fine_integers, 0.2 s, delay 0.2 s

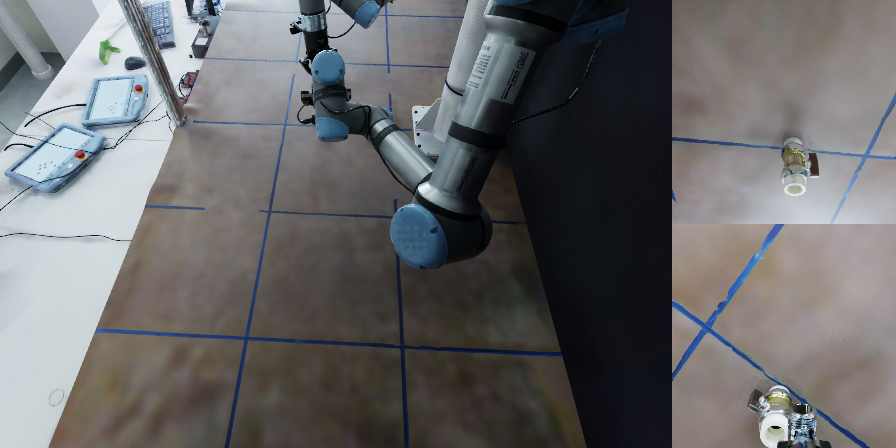R 460 -35 182, -10 13 -99, -80 -60 0, 24. L 436 144 224, 7 -58 -81, 99 11 0, 62. Camera 370 1100 999, 2 -56 -83, -100 -4 1
46022,-3529,18198,-27387,13657,2359,2401,43586,14431,22391,17426,19557,-5655,6232

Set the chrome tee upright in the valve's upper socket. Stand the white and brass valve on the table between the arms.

45945,436,16779,-27382,13639,2387,4,42928,17632,24575,16627,19521,-5860,6209
